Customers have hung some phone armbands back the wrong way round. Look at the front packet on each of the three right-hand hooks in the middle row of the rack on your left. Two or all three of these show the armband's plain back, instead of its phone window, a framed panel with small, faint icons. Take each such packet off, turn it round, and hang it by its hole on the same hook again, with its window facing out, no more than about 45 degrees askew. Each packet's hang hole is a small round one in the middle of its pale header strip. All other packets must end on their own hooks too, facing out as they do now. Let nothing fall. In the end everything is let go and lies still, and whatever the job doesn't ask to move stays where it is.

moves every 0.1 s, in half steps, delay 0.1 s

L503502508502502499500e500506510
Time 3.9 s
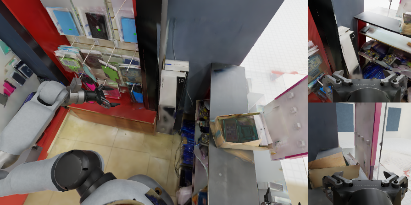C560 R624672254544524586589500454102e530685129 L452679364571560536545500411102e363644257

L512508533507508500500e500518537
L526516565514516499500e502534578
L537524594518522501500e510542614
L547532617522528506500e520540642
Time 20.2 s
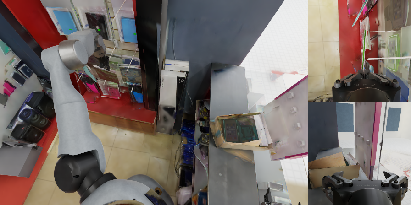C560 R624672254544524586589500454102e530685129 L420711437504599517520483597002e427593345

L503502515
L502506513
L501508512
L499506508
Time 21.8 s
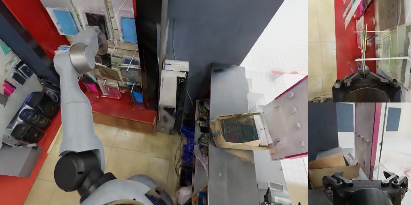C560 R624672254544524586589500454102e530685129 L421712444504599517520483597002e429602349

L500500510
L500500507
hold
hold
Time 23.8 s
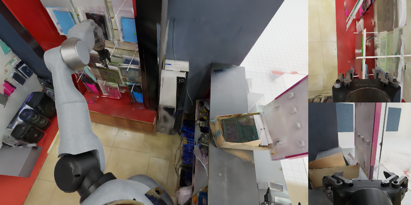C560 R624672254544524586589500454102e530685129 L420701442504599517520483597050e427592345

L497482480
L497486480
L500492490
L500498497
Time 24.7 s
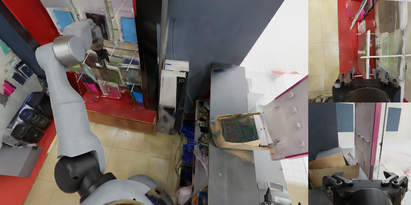C560 R624672254544524586589500454102e530685129 L417699438499598518520483596050e427587343

L431528484503504538500e519486499
L417524484506510545500e525482497
L409516485508516551500e526480495
L416502490511520552500e525478494
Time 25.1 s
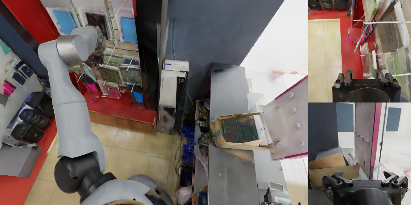C560 R624672254544524586589500454102e530685129 L399703437468592524532486594050e431584342

L432490498511526549500e525478494
L450482502510530544500e525482494
L469480505509530536500e521484495
L484484505507524527500e516488495
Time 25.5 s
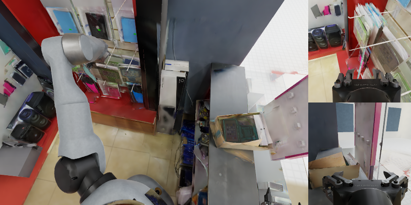C560 R624672254544524586589500454102e530685129 L388699439448575541554492584050e435581341

L493492500503514515500e510494497
L499498498499506506500e504498499
hold
hold
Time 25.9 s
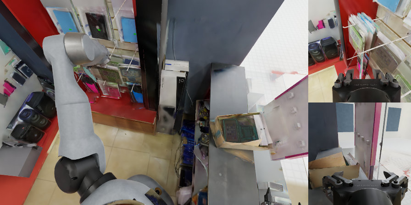C560 R624672254544524586589500454102e530685129 L387698440446571545559495580050e437580341

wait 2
L494506505
L487516512
L482524513
L487520512e511522514
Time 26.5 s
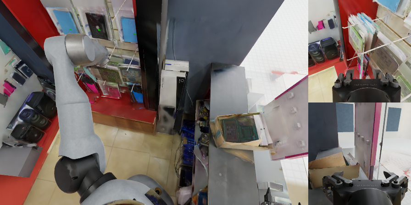C560 R624672254544524586589500454102e530685129 L384701441446571545559495580050e437583342

L488518514e514522512
L483516515
L481520514
L486520511
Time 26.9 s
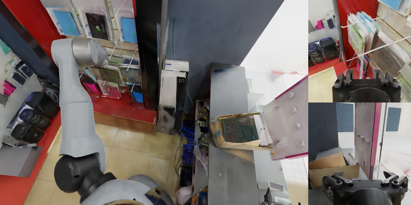C560 R624672254544524586589500454102e530685129 L382704444445571545559495580050e437587345

L487518512
L486520515
L485522513
L487520512
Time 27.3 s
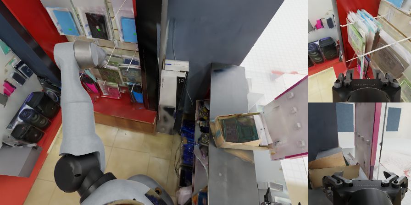C560 R624672254544524586589500454102e530685129 L379708446445571545559495580050e436591346

L488518514
L492510509500500500460e505516506
L497504502502500499460e508506504
L498498501501500502462
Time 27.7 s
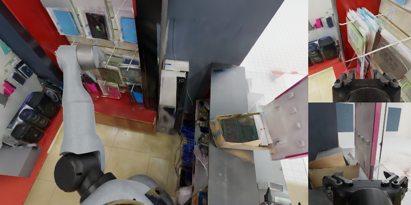C560 R624672254544524586589500454102e530685129 L377710448446571545559494580019e436595348

L499502498500500500481
L499502498500500500495
hold
hold
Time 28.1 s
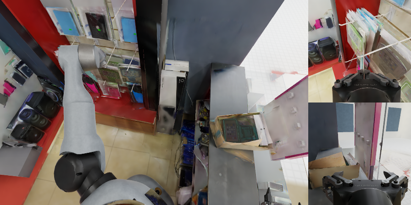C560 R624672254544524586589500454102e530685129 L377710448445570545560494580003e437596348

hold
L500498497500484500499
L500496493500470500499
L507492500500468500499
L503490498500470500499
L501490494501482502499
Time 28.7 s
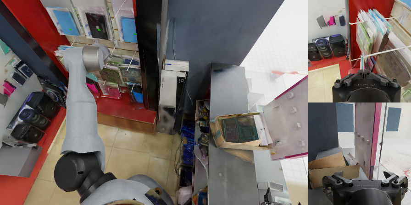C560 R624672254544524586589500454102e530685129 L377709446437571532540495591003e439598349

L498490491501492502499
L499492488
L498494487
L499498488
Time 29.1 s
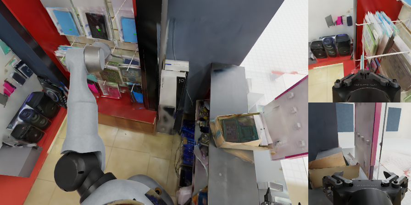C560 R624672254544524586589500454102e530685129 L377708443436571530537494593003e439598349

L500498490
L500496490
L501496492
L501498494
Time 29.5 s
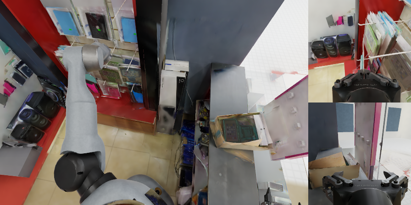C560 R624672254544524586589500454102e530685129 L376708441436571530537494593003e439596349

L499498496
L499496496
L500496493
L500496493
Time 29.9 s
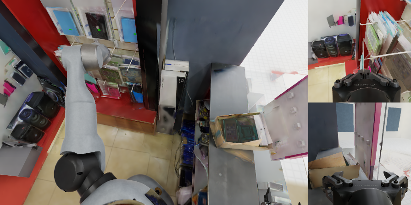C560 R624672254544524586589500454102e530685129 L376708439436571530537494593003e438595348

L500498493
L500498493
L501496492
L501496494
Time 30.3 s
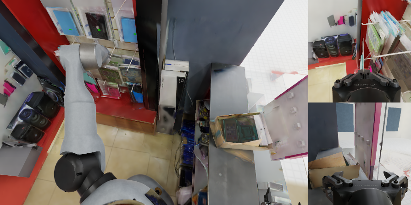C560 R624672254544524586589500454102e530685129 L375708437436571530537494593003e438594348

hold
hold
L501496502
L501496502
hold
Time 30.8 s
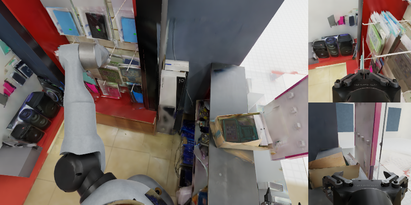C560 R624672254544524586589500454102e530685129 L376707437436571530537494593003e438593347

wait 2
L505500496499498498499e499498498
L521506482496496491499e492486493
L547512466492494479499e485472486
L574516445488490467499e476458478
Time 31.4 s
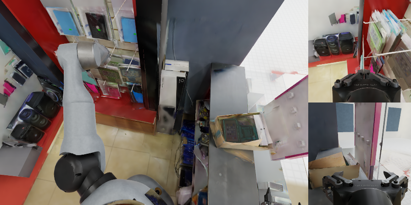C560 R624672254544524586589500454102e530685129 L380708434440575526534494594002e436589345

L597514426485490459499e467448469
L625506413482492451499e456442460
L650496400477494445499e448440454
L675478394475500439499e440442445
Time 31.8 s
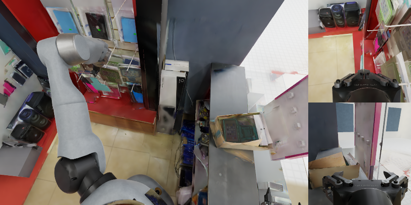C560 R624672254544524586589500454102e530685129 L405708418468594512527496596002e428579338

L689458383474506435499e432446438
L700432373473512433499e425452431
L698408367476520433499e421462426
L690386363480526435499e419472423
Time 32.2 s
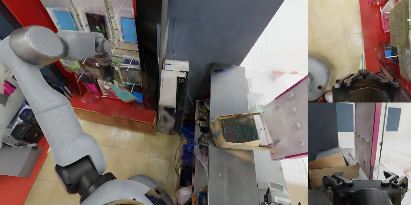C560 R624672254544524586589500454102e530685129 L445695394514599495534499594002e414569324

L671372354481530437499e419482423
L649364351486536441499e420494425
L620366352490538446499e425504429
L596372357493538450499e431512434
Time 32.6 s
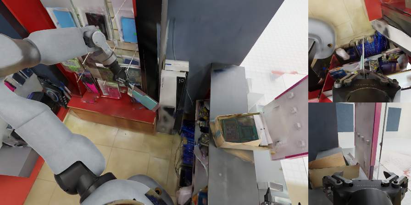C560 R624672254544524586589500454102e530685129 L475667365551583478553490584002e399566309

L570386369496536458499e439518443
L549404384500532466499e447520452
L533424404501528472499e459520461
L521448427502522479499e470516473
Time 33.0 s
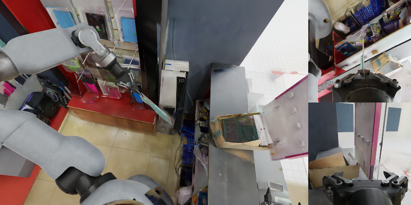C560 R624672254544524586589500454102e530685129 L486646342564568464567475570002e389569299

L511470455502512489499e482512486
L505488479499506496499e494506495
L501498494
hold
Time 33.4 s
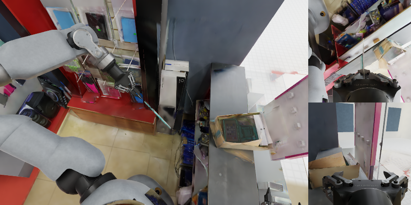C560 R624672254544524586589500454102e530685129 L487643337565565461569471566002e386571296

hold
hold
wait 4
R489474496502492499460
R477446492503484498460
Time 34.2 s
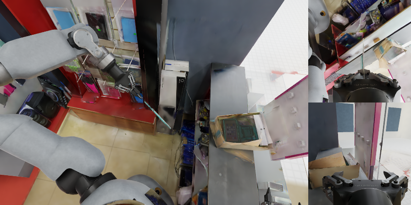C560 R622669254541523588591500458083e532682126 L487643337565565461569471566002e386571297

R463422490504478492468e525446457
R445410493506472491487e528434450
R426418500503464490500
R416422507504462489500
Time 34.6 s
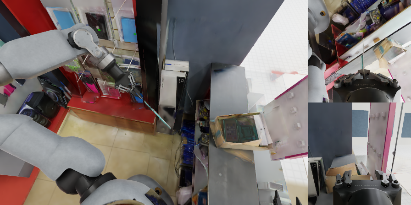C560 R611654253524518595597498476061e535675121 L487643337565565461569471566002e386571297

R424444511506470491500e518460477
R432464515505474494500e512460476
R431478518504474495500
R457482512502484496500
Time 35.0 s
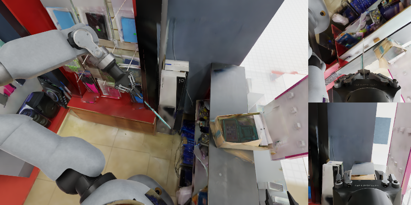C560 R597644256505513599600493496061e539669118 L487643337565565461569471566002e386571297

R455486516502484496500
R439486522504478495500e520478490
R427486526506474495500e526476491
R450496517503484498500
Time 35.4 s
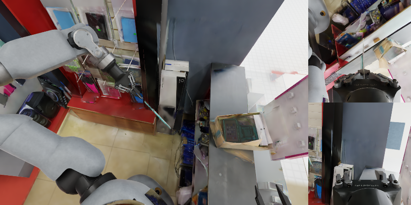C560 R586641260492510599599490509061e543667117 L487643337565565461569471566002e386571297

R451498521502484496500
R439498528504478495500
R428498533504474495500
R449498522502482496500
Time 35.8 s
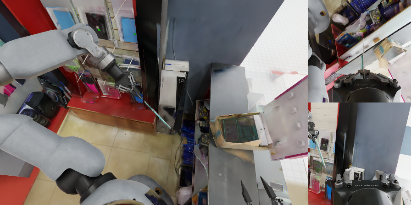C560 R575641265479508597597487522061e549664117 L487643337565565461569471566002e386571297

R449500525502482496500
R441504531505478496500
R430506537504476495500
R453506527502484496500
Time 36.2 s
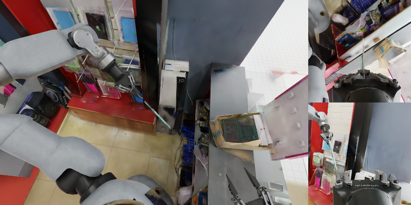C560 R563641271465506593592483536061e560659119 L487643337565565461569471566002e386571297

R453506527504482495500
R446508535505478496500
R438512541502476496500
R456510528500484497500
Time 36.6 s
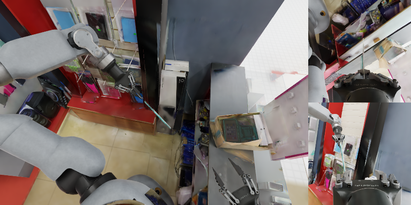C560 R553642277453504588586479547061e573650123 L487643337565565461569471566002e386571297

R457512529502482496500
R451510538504478495500
R443520544500476493500
R461522528498484494500
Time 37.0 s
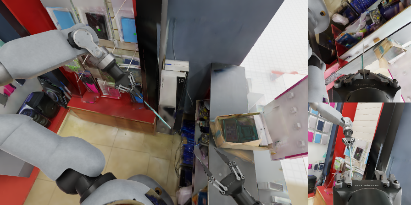C560 R542642285441502580577474558061e594623138 L487643337565565461569471566002e386571297

R459530528495484494500e557366612
R454518542500486497500
R441520548499482496500
R459516532499486498500
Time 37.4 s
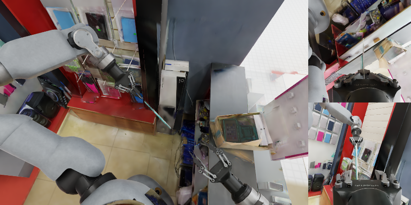C560 R534645291434503575571472564061e605601157 L487643337565565461569471566002e386571297

R463510534499494498500e527510560
R459508545e528522561
R445506550
R455506530
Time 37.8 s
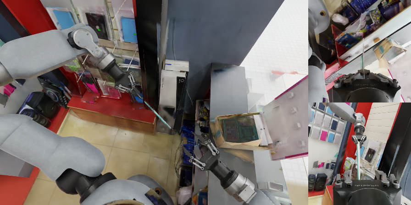C560 R525647301432504573570472566061e610600174 L487643337565565461569471566002e386571297

R463506527e514514549
R469504533e513522545
R468502531
R475502523
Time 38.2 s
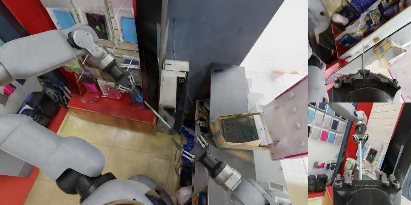C560 R520647306432504573569472566061e612601183 L487643337565565461569471566002e386571297

R480504517
R486502515e507518520
R488502514e506520515
R489500513
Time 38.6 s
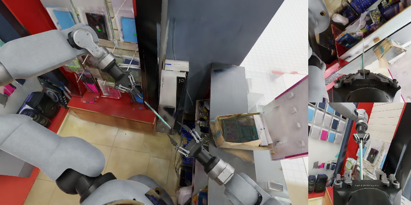C560 R516648309432504573569472566061e613602189 L487643337565565461569471566002e386571297

R489500513
R489502513
R491502512
R494502509e503514508
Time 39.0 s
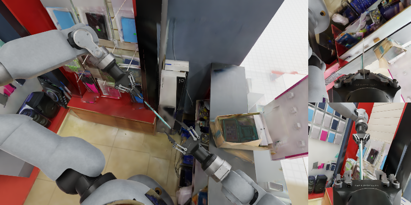C560 R514648311432504573569472566061e614603191 L487643337565565461569471566002e386571297

R498500504500500500460e503514500
R501498502501500502460
R503500500500500500460
R503500500500500500469
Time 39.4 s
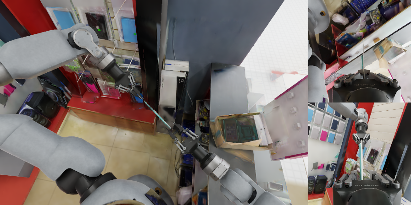C560 R514648312431504573569472567020e614605192 L487643337565565461569471566002e386571297

R503498500502500499480
R504498502502502499493
R502498503 L498502497
L498502497
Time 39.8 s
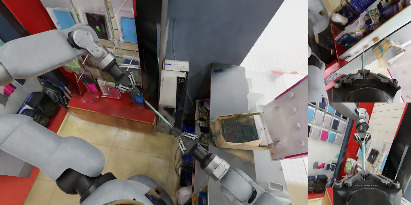C560 R514648312432504573569471566002e614605192 L488642337565565461569471566002e386571297

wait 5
L499502498500500500540
L499500498500500500540
L504498502500498500540
R496502495 L505494506502498499521
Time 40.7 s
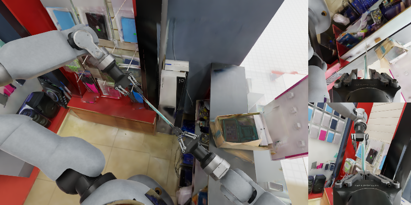C560 R514648312432504574570471566002e614605192 L487643336564566460570472566042e386571297

R498502497 L504496505502498499508
R498502497 L502498503
hold
hold
